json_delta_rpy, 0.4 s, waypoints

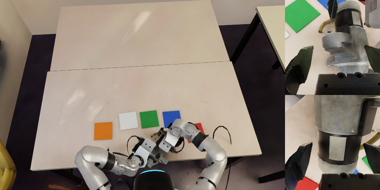R 288 -91 51, -5 22 -97, 59 80 15, 82. L 244 -10 96, 58 -47 -66, -63 -78 0, 81. Camera -18 41 1085, 48 -2 -88, -5 -100 0

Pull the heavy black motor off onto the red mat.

{"right": {"position": {"x": -0.5, "y": 5.0, "z": -16.4}, "rotation": {"roll": 0.0, "pitch": 0.5, "yaw": 0.0}}, "left": {"position": {"x": 16.9, "y": -8.9, "z": -10.2}, "rotation": {"roll": 0.0, "pitch": -1.2, "yaw": 1.9}, "grip": 1.00}}
